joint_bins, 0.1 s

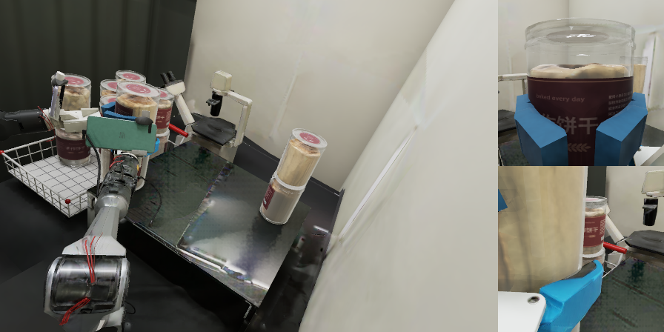R joints 39 63 -46 15 -10 125, 356 -8 329, 78 61 -12, 61 -79 -4, 107. L joints -40 63 -48 -9 -22 147, 344 0 416, 76 -61 23, -63 -77 3, 111. Camera -252 -529 800, 84 21 -51, 39 -87 29

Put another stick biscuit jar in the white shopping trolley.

128 128 127 130 130 126 180 128 128 127 127 129 129 180
